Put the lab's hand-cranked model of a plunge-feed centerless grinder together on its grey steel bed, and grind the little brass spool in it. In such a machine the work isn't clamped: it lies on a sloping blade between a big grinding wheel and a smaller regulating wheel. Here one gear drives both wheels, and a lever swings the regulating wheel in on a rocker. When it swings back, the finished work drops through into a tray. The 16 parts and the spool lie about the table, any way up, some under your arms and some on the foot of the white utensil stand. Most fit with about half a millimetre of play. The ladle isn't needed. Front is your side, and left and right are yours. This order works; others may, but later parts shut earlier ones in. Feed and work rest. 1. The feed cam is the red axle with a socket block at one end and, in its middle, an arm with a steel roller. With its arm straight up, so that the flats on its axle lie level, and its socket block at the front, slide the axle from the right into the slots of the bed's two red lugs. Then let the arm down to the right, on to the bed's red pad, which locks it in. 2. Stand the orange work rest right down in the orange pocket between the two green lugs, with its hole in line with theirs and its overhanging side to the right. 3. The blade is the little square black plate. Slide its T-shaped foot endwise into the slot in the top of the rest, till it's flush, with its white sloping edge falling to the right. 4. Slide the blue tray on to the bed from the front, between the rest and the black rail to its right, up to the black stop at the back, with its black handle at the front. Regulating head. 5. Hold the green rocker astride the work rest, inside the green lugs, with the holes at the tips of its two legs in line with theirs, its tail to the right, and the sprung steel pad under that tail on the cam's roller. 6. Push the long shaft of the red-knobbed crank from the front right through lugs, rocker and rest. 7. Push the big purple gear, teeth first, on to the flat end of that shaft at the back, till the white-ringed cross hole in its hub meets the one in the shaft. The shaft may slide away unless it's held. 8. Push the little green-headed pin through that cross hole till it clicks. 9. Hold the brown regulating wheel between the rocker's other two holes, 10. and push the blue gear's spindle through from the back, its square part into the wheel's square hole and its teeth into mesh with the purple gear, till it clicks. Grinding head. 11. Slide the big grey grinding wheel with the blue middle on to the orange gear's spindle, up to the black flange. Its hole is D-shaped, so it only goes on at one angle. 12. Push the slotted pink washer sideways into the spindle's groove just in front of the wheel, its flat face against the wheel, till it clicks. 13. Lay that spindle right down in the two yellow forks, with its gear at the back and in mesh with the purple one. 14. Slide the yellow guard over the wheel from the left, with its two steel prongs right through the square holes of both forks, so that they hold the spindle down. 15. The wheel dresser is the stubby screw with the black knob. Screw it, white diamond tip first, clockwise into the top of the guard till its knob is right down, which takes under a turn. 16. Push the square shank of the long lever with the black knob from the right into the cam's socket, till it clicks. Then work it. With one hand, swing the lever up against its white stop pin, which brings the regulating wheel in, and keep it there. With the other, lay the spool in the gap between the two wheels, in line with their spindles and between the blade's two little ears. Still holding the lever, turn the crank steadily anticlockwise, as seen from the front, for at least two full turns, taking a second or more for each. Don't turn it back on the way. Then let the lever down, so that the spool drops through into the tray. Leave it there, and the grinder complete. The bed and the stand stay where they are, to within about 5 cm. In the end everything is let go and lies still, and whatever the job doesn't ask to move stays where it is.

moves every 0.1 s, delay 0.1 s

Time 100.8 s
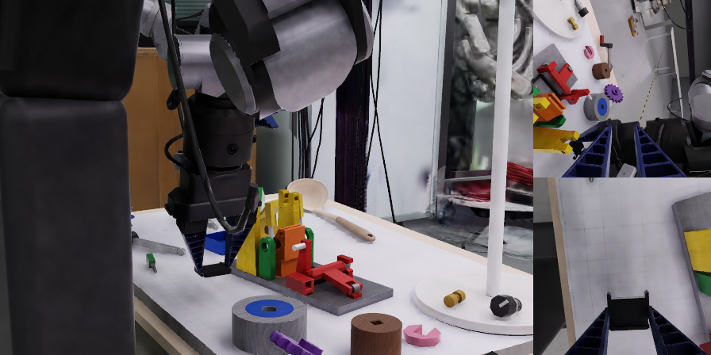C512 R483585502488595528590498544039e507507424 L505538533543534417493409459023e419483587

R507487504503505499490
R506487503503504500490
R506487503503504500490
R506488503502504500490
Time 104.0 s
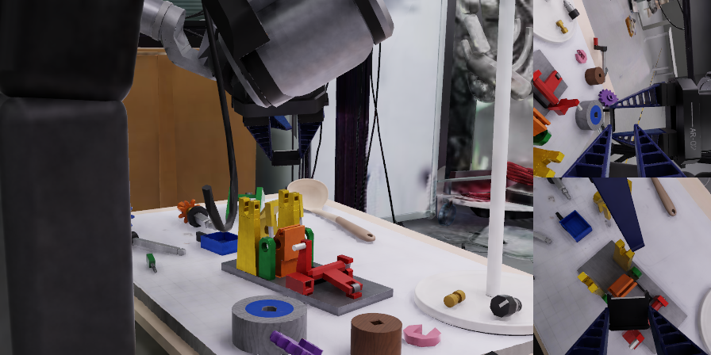C512 R508548514506581558600494498039e510503414 L510538525543533416492409460023e423485585

R504492503502502500490 L501502496
R502495502 L500501498
R502495502502501500490
R503494502502502500490
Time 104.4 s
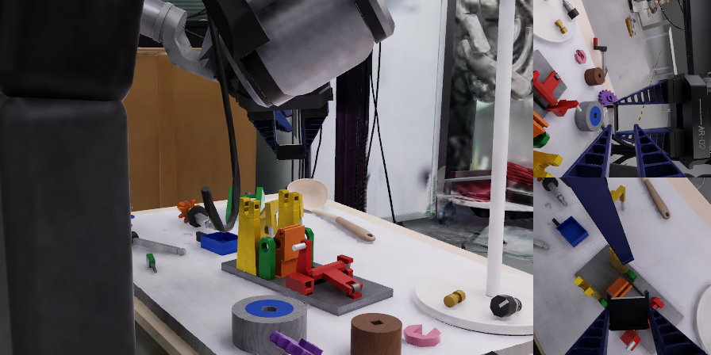C512 R510546515507580560600494496039e510503414 L510538524543533416492409460023e423486585

R504495501
R503495501501501501490
R503495502502501501490
R504495502
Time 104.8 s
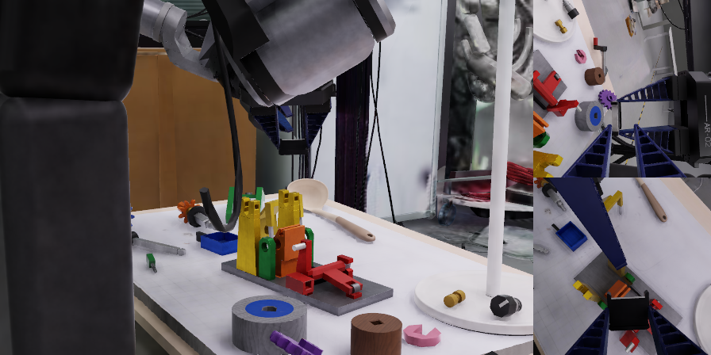C512 R511545515507579560600495495039e510503414 L510538524543533416492409460023e423486585

R503496501501502500490
R503495501
R502494502502502500490
R502494503
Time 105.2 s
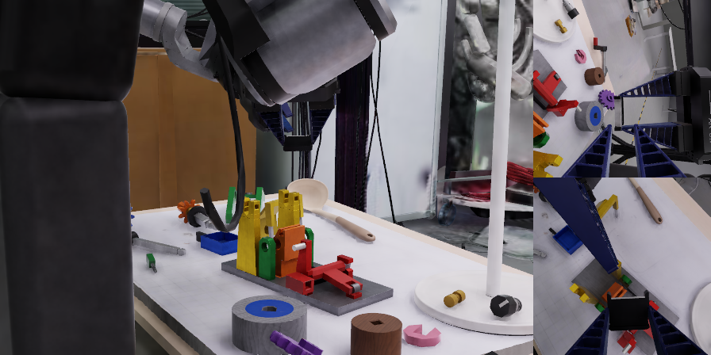C512 R512543516509579561600495492039e511503414 L510538524543533416492409460023e423486585

R502495502
R502495502501501501490
R503495503502502501490
R502496502
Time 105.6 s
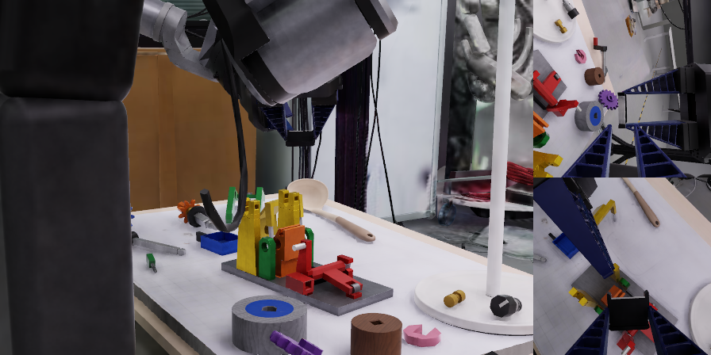C512 R513542516509578562599496491039e511503414 L510538524543533416492409460023e423486585

R500497501
R500498501
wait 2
L502501496
L503502493
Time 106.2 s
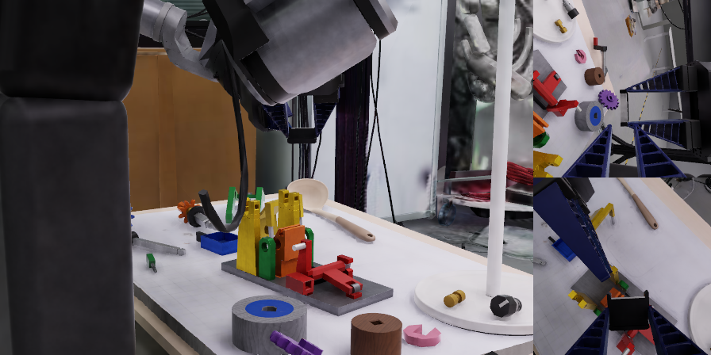C512 R514541516509577563599496490039e511503414 L510539523543533416492409460023e423486585

L502502492
L502502494
L502501494499500500500
L503501495
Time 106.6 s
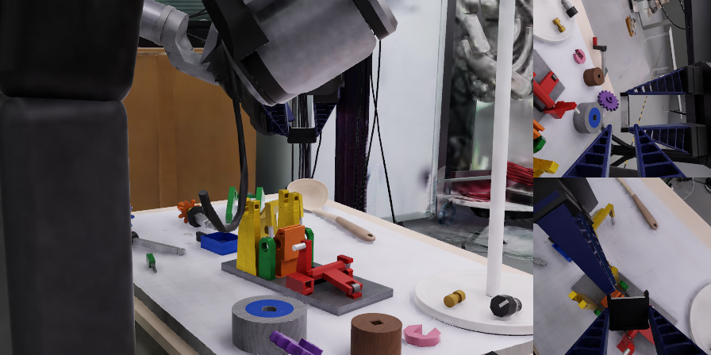C512 R514541517509577563599496490039e511503414 L511539520543533416492408460023e424487584

L503501497
L503501498
L503501497
L503502496
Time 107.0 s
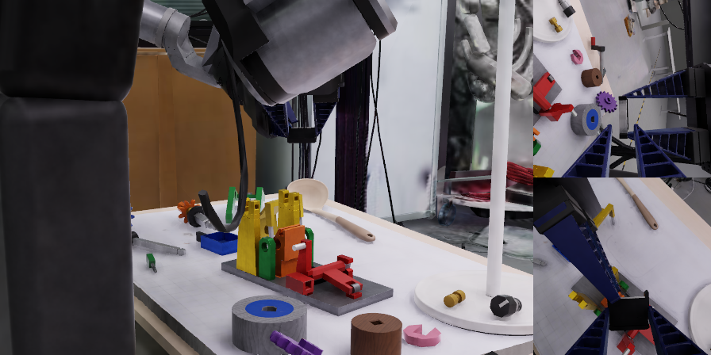C512 R513541517509577563599496490039e511503414 L512540519543532416492408461023e425488583

L502502497
L502501497
L503501497
L503501497
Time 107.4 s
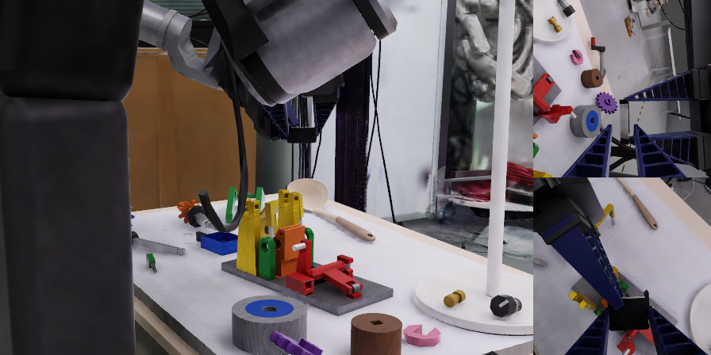C512 R513541517509577563599496490039e511503414 L513541517543532416492408461023e426489582

L503501497
L503502497
L502501497
L502501499
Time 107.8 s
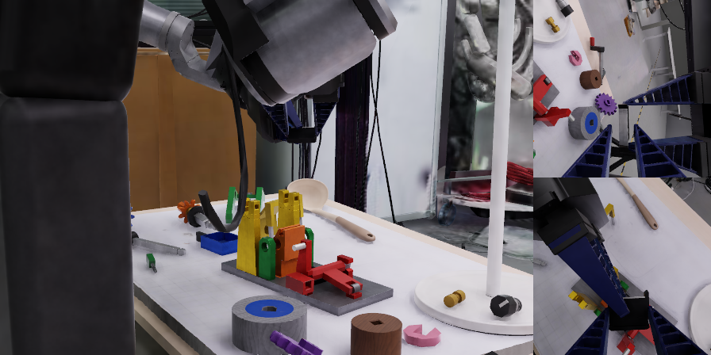C512 R513541517509577563599496490039e511503414 L513541515543532416492408461023e426490582

hold
hold
hold
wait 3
L500500500500500499476
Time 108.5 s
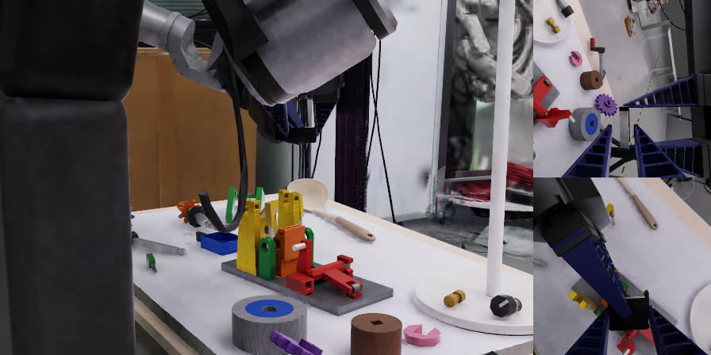C512 R513541517509577563599496490039e511503414 L514541515543532416492408461023e427490582

L500500500500500499476
L500500500500500500488
L500500501500500500493
L500500501500500500493
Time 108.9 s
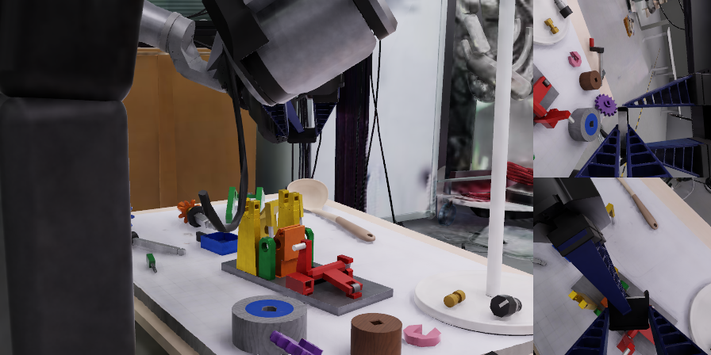C512 R513541517509577563599496490039e511503414 L514541515543532416491408461008e427490582

L500500501500500500493
L500501501
L500501501
L500500501
L500500501
R499500500500500500517
R499500500500500500517
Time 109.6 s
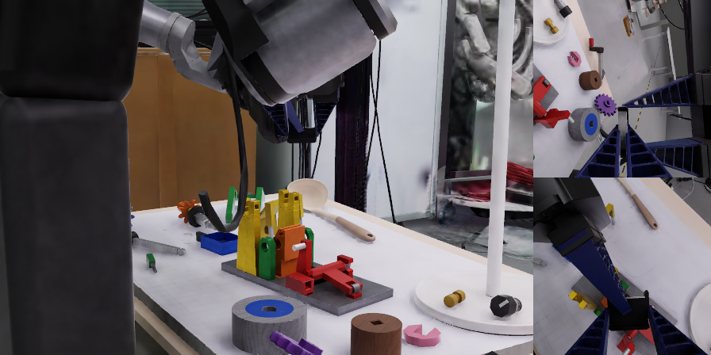C512 R513541517509577563599496490040e511503414 L514541515543532416491408461008e427490582

R500500500500500500515
hold
hold
hold
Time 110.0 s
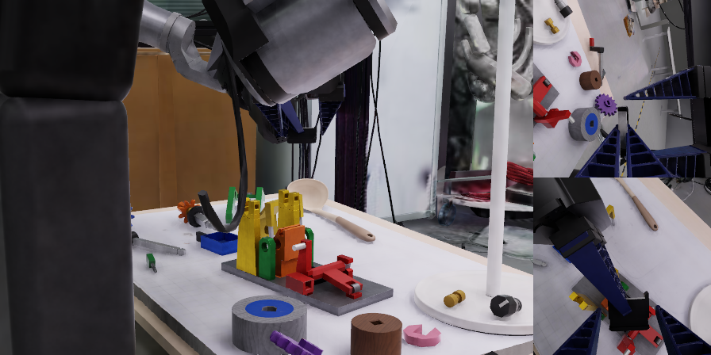C512 R513541517509577563599496490055e511503413 L514541515543532416491408461008e427490582

hold
R498491491
R497481483
R499486488
R500496496
hold
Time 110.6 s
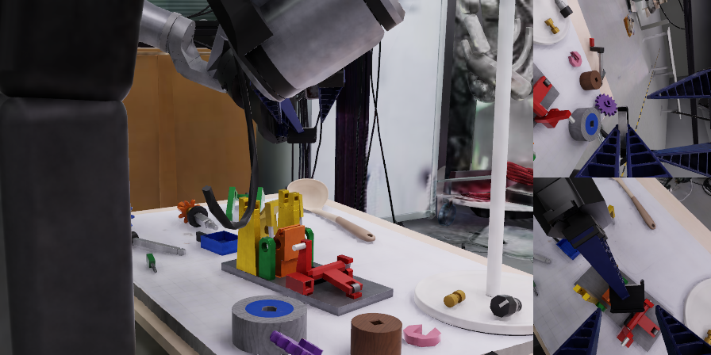C512 R513536513509577563599496490055e512502412 L514541515543532416491408461008e427490582

hold
R500504503499501500500
R500507506498501500500
R499506507
R500505505
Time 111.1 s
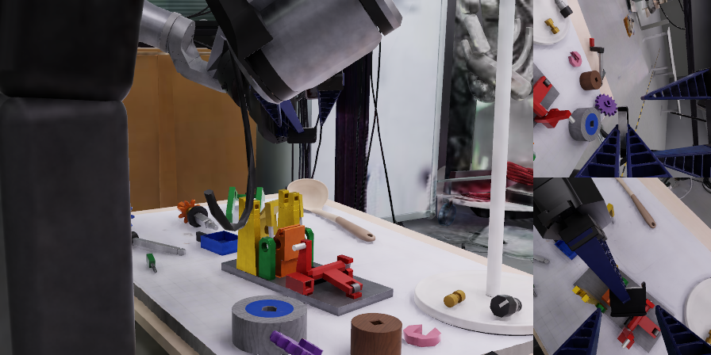C512 R513537514510578562599496489055e512502414 L514541515543532416491408461008e427490582

R500505504
R501505504
R501504503
R500504502
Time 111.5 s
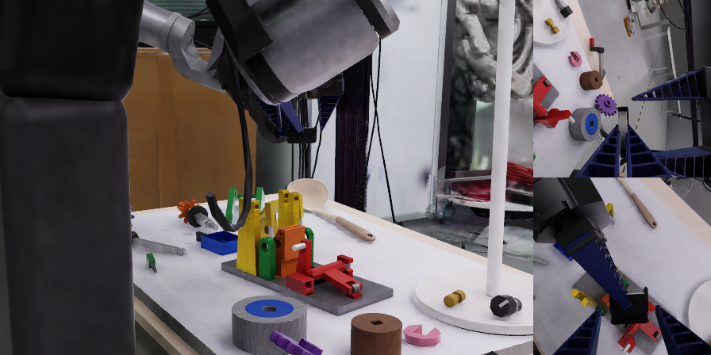C512 R513539516510578562599496489055e511503415 L514541515543532416491408461008e427490582

R500504503
R500504503
R500503502
hold
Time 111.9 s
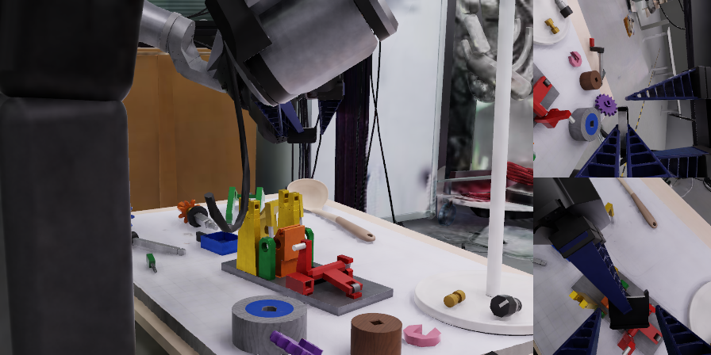C512 R513540517510578562599496489055e511503415 L514541515543532416491408461008e427490582

hold
hold
R500500501500500499460
R500500500500501499460
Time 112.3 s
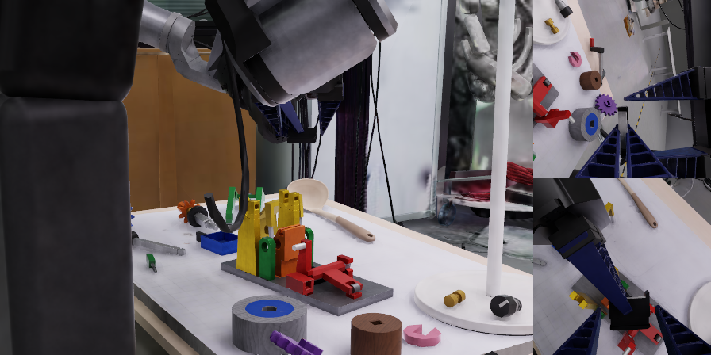C512 R513541517510578562599496489048e511503415 L514541515543532416491408461008e427490582

R499500500500500500460
R499500500500500501461
R499500500500500501461
R499500500500500500461
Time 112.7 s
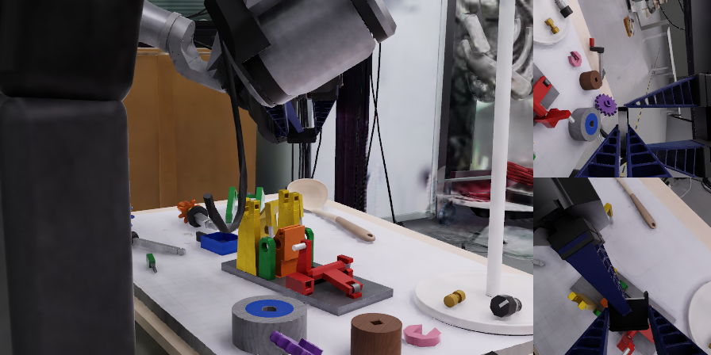C512 R513541517511578562599495488039e511504416 L514541515543532416492408461008e427490582

hold
hold
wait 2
L500500500500500500517
L500500500500500500517
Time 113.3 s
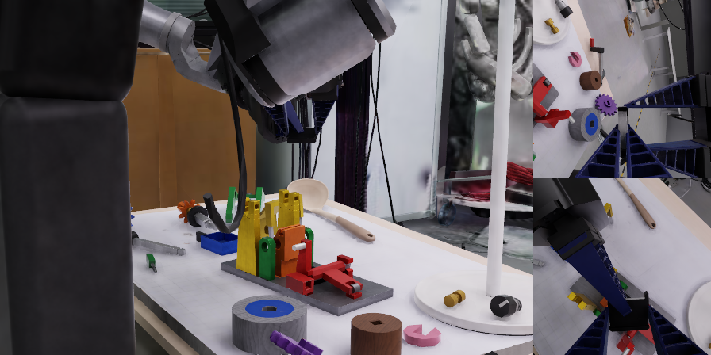C512 R513541517511578562599495488039e511504416 L514541515543532416491408461010e427490582

L500500500500500500514
hold
hold
hold
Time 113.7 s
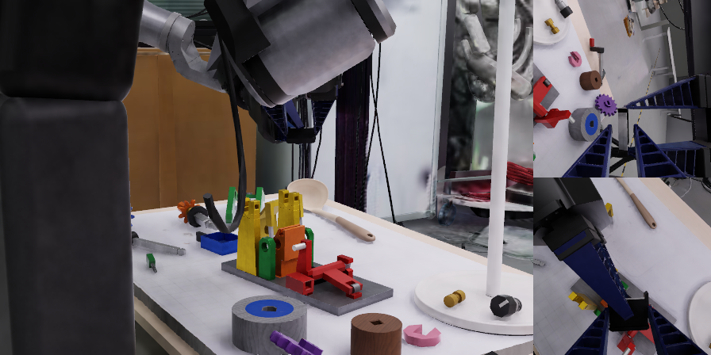C512 R513541517511578562599495489039e511504416 L514541515543532416491408461023e427490582

hold
L498499502
L497498505
L496498506
L497499505
L497499504
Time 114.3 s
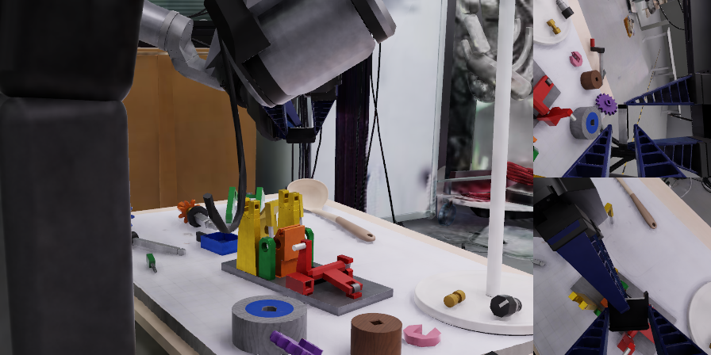C512 R513541517511578562599495489039e511504416 L513540517543532416491408461023e426489582

L497499504
L497499504
L497498504
L497498504
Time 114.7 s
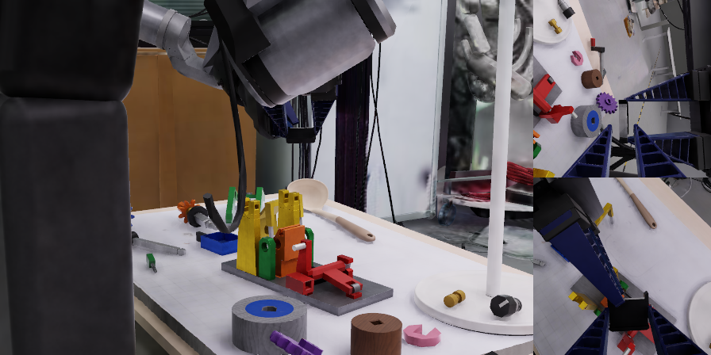C512 R513541517511578562599495489039e511504416 L512540519543532416491408461023e425489583

L498499504
L498499504
L497499504
L497499504
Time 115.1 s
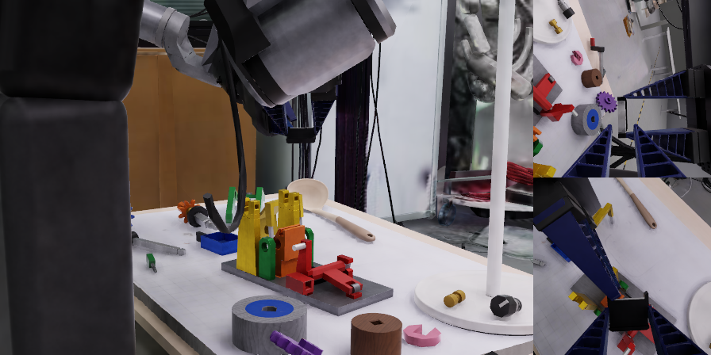C512 R513541517511578562599495489039e511504416 L511539520543532416491408461023e424488583

L497499504
L497499504
L498500503
hold
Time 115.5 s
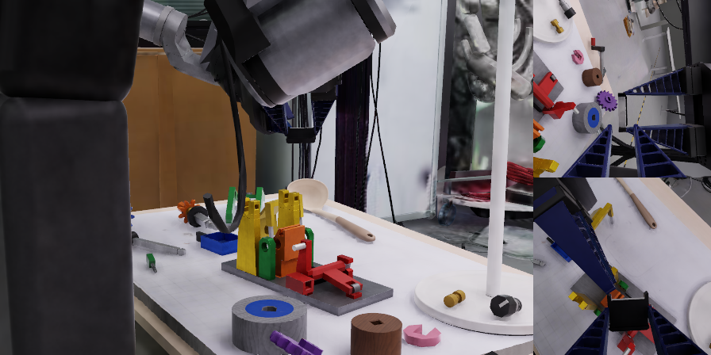C512 R513541517511578562599495489039e511503415 L511539522543532416491408461023e424487584

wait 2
R502502494500498498490 L500500500501502501500
R504503489500496497490 L501499499502503501500
R506505486500495496490 L503499499502504500500
R507504487501495495490 L502499498502505500500
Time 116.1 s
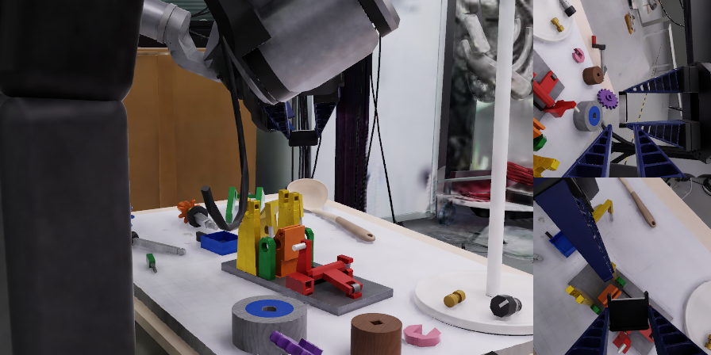C512 R515541514511577563599492493039e511502411 L511538522540534415491409460023e426487584

R504504490500497497490 L502499498502504500500
R504503491500497497490 L504501493502504501500
R504503491501496496490 L506503489502505501500
R505504488500496496490 L508502486502506500500
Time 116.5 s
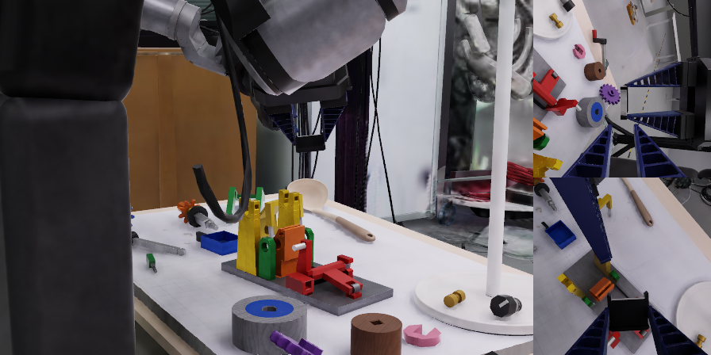C512 R516543510511576564599487498039e511499405 L512538521536536414489410458023e430486584

R505504488500496496490 L508503487503505500500
R505504489501496496490 L508503487503505501500
R505504489500496496490 L508502487503505501500
R505503489500496497490 L507502487502505500500
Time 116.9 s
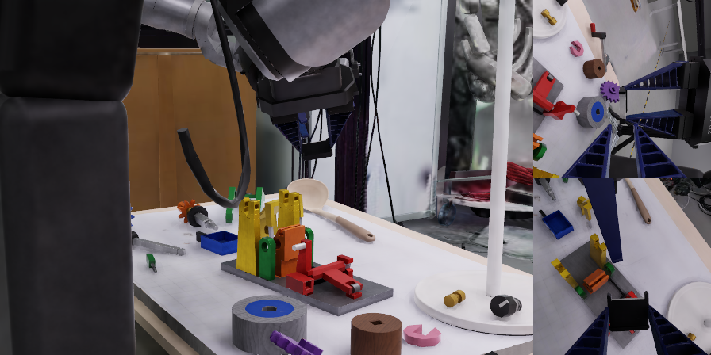C512 R518544506512575565598482503039e511495398 L516539516529540413487412455023e437487583

R505503489501496497490 L507502487502506500500
R505504488500497496490 L507503487503506501500
R505505488500497496490 L508503487503506500500
R504504490500496496490 L506503488502505500500
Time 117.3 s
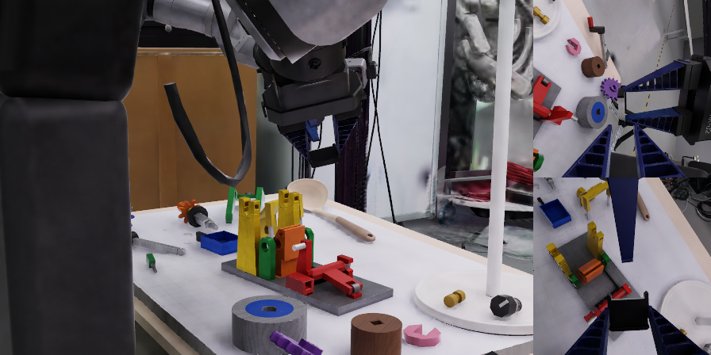C512 R520545501512573567597477509039e511490392 L519540510521543412483413453023e446487580

R505504490500496496490 L506503489502505501500
R504503491500497497490 L505503490502504501500
R504504491500498497490 L505502490502504500500
R504503492500498497490 L504503492501504500500
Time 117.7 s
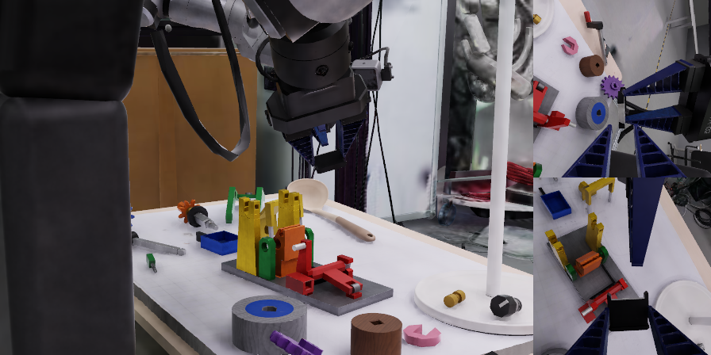C512 R521546498512573568595473513039e510487388 L521541507517545412481414452023e451487577

R504503493 L504501493501503500500
R504503494500498498490 L502502494
R503503495500498498490 L501503493
R502503494499498498490 L501504493501502500500
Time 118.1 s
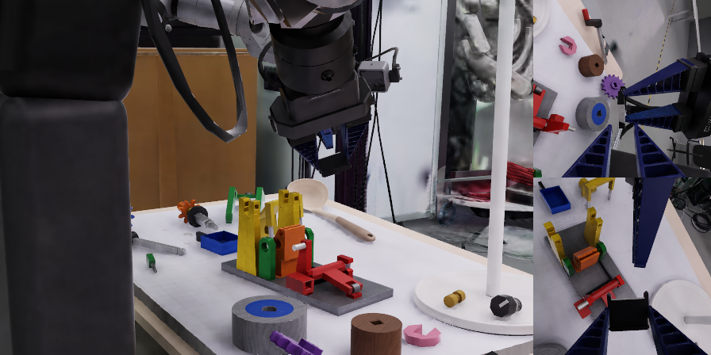C512 R522547496512572568594470515039e510485385 L522542505514546412480415452023e455487575

R502502495 L501503494
R502502495500499498490 L501502494
R502502496 L501503494
R502502496500499499490 L501503494
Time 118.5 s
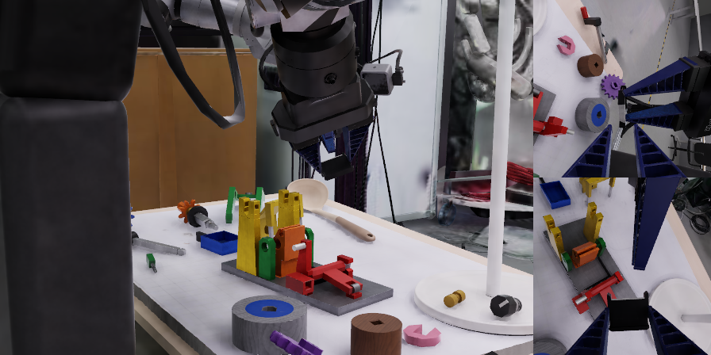C512 R523548494512572569593468516039e510483384 L523543502513547412479415452023e456487574

R503502496500498498490 L501503495500501500500
R503503495 L501502495
R502503495 L501502495
R502502496500499499490 L501502495501501501500
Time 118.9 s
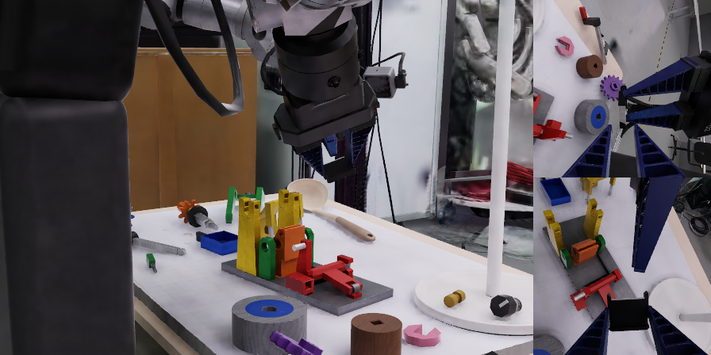C512 R523548493512571569593467518039e510481382 L523543501512546412479415452023e457488572

R503502496500498498490 L501503494
R503502495 L501502494501502500500
R502502495499499498490 L500503495
R501501497 L500502497
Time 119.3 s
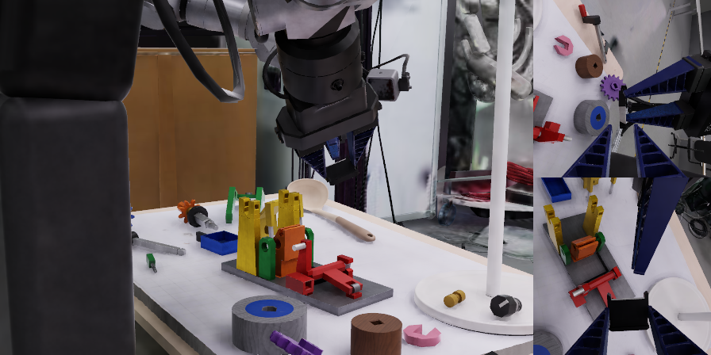C512 R524549492512571569592465519039e510480381 L524544499511547413479415451023e459488571

L499501498
hold
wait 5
L500502496
L500503492
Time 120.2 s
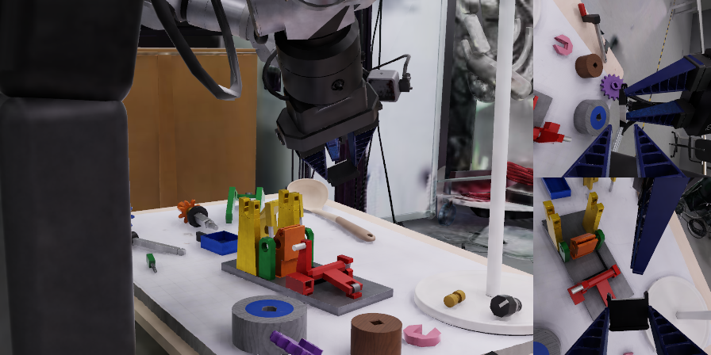C512 R524549492513571569591464520039e509480381 L524545498510548413478416451023e459488571

L499503491
L499503492
L499503493
L499503494
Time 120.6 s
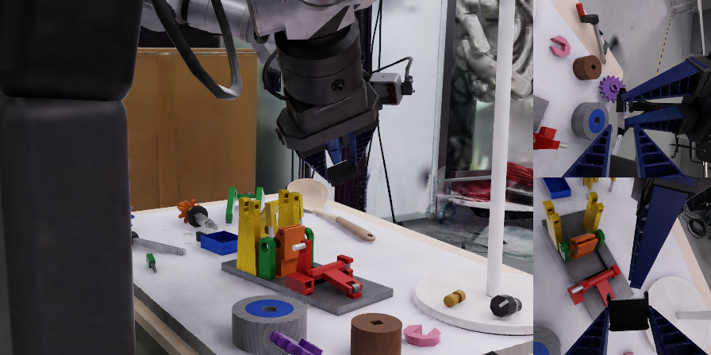C512 R524549492513571569591464520039e509480381 L524546495510548413478416451023e460489569

L499503495
L499503495
L499503496
L499503496
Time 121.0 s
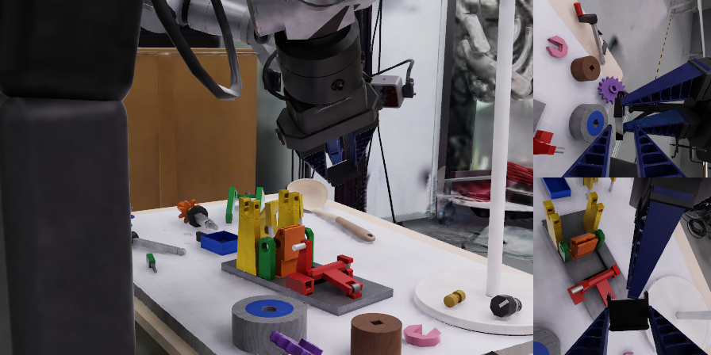C512 R524549492513571569591464520039e509480381 L524546493510548413478416451023e460489569

L500504496
L500504496
L500504496
L499503496
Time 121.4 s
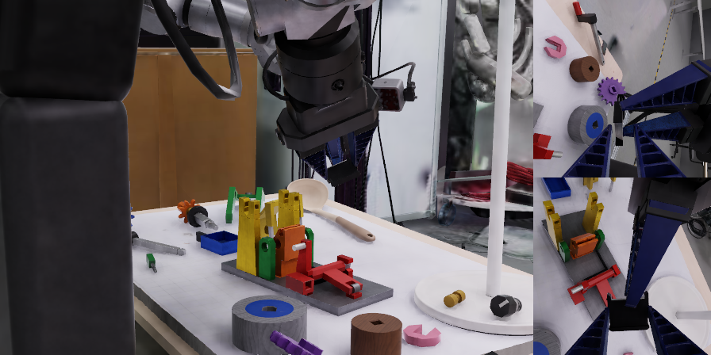C512 R524549492513571569591464520039e509480381 L524547492510548413478415451023e461490568

L499503497
L499503497
L500503497
L500503497
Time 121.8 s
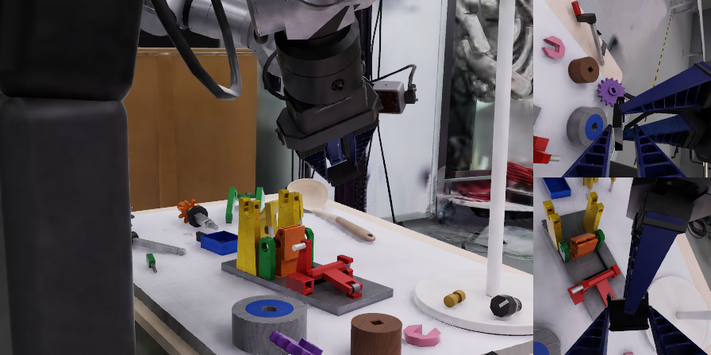C512 R524549492513571569591464520039e509480381 L524548490510548413478415451023e461490567

L500503497
L499502499
hold
hold
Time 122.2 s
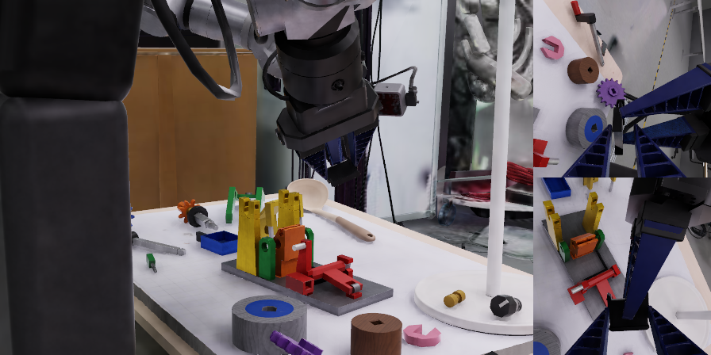C512 R524549492513571569591464520039e509480381 L524549489510548413478415451023e461491566

hold
L500501501500501500476
L500501501500501500476
L501499499500500500488
L500498498500500500493
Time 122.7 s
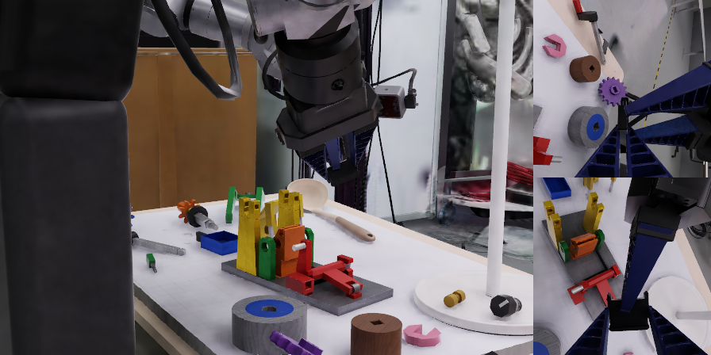C512 R524549492513571569591464520039e509480381 L524549490510548413478416451008e461491566

L500498498500500500493
L500498499499500500493
L500498499
L500498498
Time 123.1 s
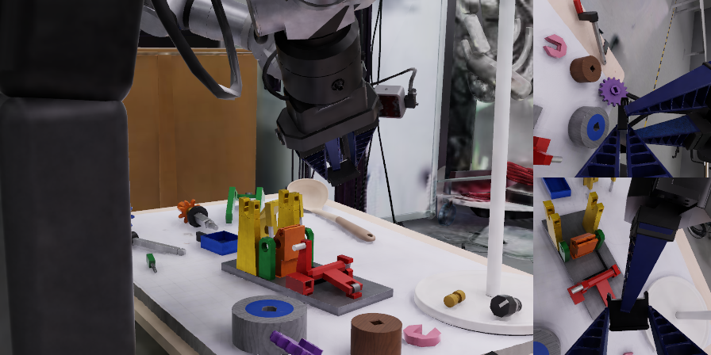C512 R524549491513571569591464520039e509480381 L524549490510548413478416451008e461491566

L500498498
L500498498
L500498498
L500498498
L500498499
L500498499
L500498499
L500498499
L500498499
L500498499
L500498499
R500501500500500500517 L500499499
R500501500500500500517
R500501500500500500515
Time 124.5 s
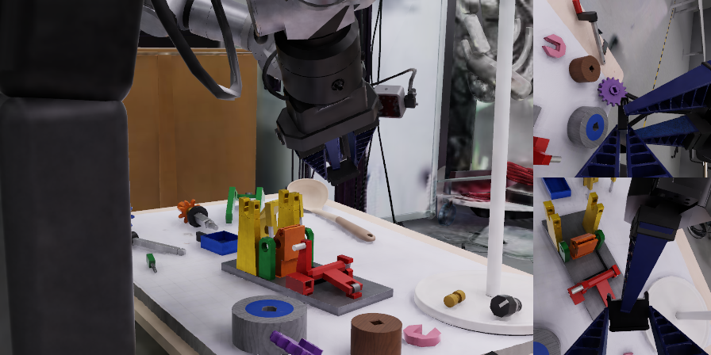C512 R524549491513571569591464520053e509480381 L524548489509547412478415452008e461491566

L501503503
L501503503
L501503503
L501503503
R498490491 L501503503
R497481482 L501503502
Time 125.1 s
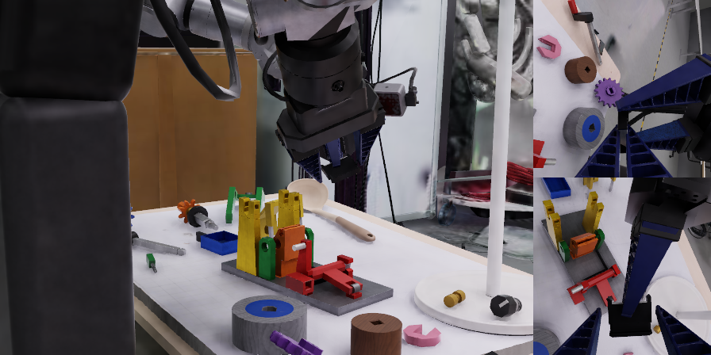C512 R524548490513571569591464520055e509478380 L524548489509547412478415452008e461491566

R498486487 L501503502
R499495497 L500502502
L500502502
L500502502
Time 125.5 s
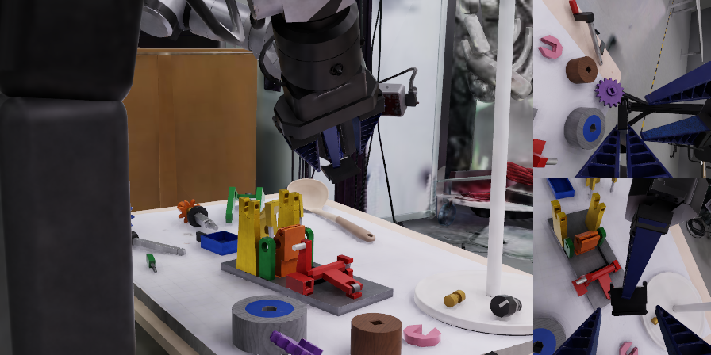C512 R523544487513571569591464520055e509472377 L524549489510547412478415452008e461491566

L500502501
L500502501
L500502502
L500502502
L500502502
L500502502
L500502502
L500502501
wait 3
R499496495500502502500 L500502503503502496493
R499492491500504505500 L500503505505503493493
R498492490500504505500 L500501504505504493493
R501497489499507507500 L500501505506505490493
